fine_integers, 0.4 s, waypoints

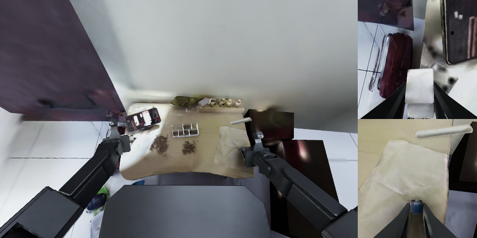R 447 -264 21, 62 21 -76, 19 -98 -11, 20. L 488 279 18, 55 8 -83, 13 -99 -1, 36. Base. Camera 220 23 697, 49 0 -87, 1 -100 0
44730,-26383,2066,-27920,-2164,-10020,1980,48782,27913,1833,-29612,-1924,-8930,3631,0,0,0

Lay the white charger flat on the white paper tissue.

44754,-26319,2095,-27920,-2164,-9990,3566,46819,25243,5928,-29829,-1150,-9143,2471,-7,-4,6
